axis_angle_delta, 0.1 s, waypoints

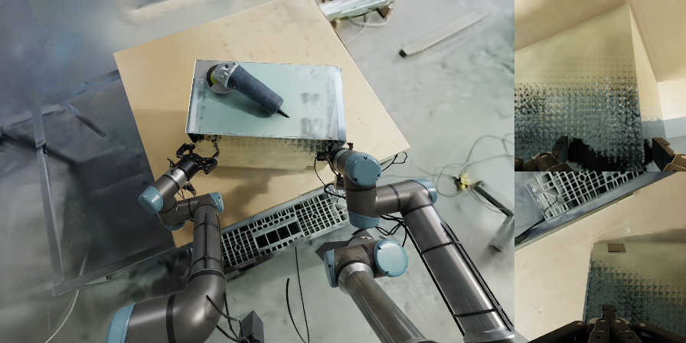R 379 -399 244, 34 -32 -88, 69 73 0, 0. L 714 -89 177, 29 -86 -42, 95 33 0, 88. Camera 306 7 1075, 22 -19 -96, -65 -76 0

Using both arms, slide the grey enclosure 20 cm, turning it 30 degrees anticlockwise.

right position: 0.3 -2.1 1.2; rotation: 0.03 0.01 1.00 1.9
left position: -0.8 -1.2 1.0; rotation: -0.02 -0.06 1.00 1.5
